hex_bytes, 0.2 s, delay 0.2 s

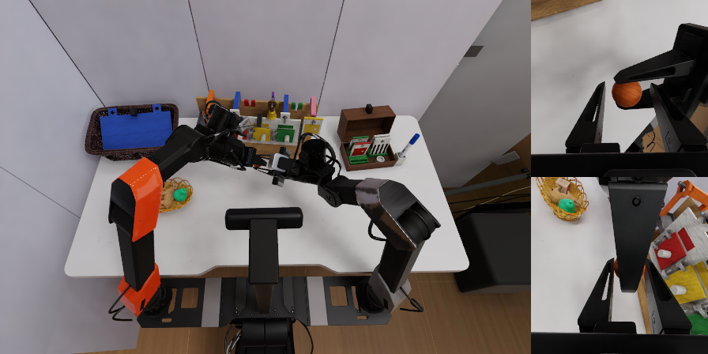R -20 683 441, -90 25 37, 23 -44 87, 29. L -20 681 439, 65 73 19, 72 -53 -45, 47. Camera 855, 0 87 50, 100 0 0

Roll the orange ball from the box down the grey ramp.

800800800800800800FFF8007FB7FF7FD7FD7FCFFF
